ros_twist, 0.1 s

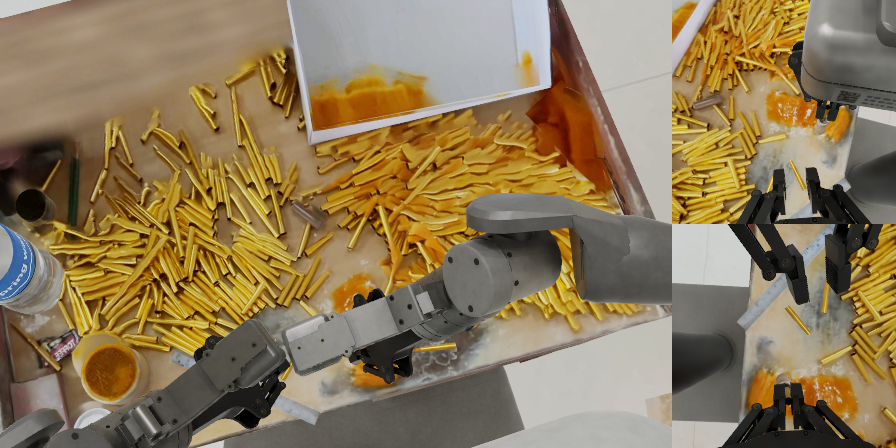R 221 17 77, -4 47 -88, 99 10 1, 5. L 233 98 115, 25 -66 -71, -94 -35 0, 18. Camera 152 57 993, 21 -6 -98, -28 -96 0

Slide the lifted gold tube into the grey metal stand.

right_twist: {linear: {x: -0.002, y: 0.001, z: -0.015}, angular: {x: 0.00, y: 0.00, z: 0.00}}
right_gripper: {position: 0.000}
left_twist: {linear: {x: 0.000, y: 0.000, z: 0.000}, angular: {x: 0.00, y: 0.00, z: 0.00}}
left_gripper: {position: 0.018}
